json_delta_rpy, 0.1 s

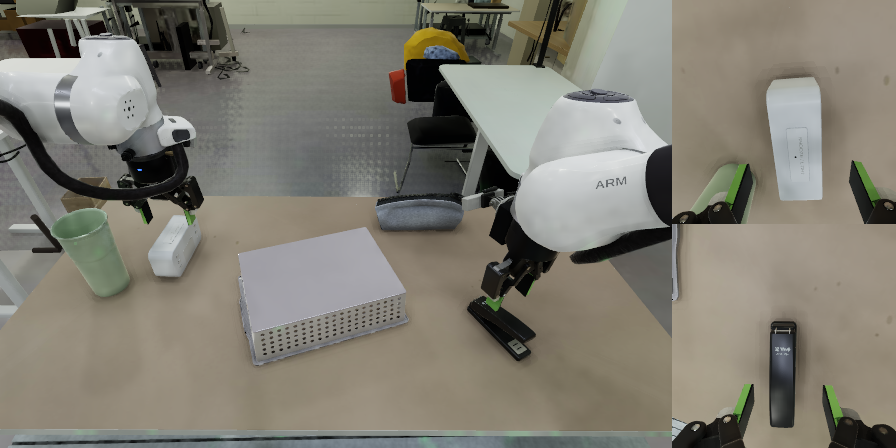R 350 -284 80, 0 0 -100, 46 -89 0, 62. L 544 342 93, 0 0 -100, -8 -100 0, 83. Camera -67 19 571, 78 -2 -62, -2 -100 1

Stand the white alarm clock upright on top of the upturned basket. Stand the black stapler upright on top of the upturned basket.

{"right": {"position": {"x": -4.6, "y": 0.2, "z": -1.7}}, "left": {"position": {"x": -0.3, "y": 0.1, "z": -5.9}}}
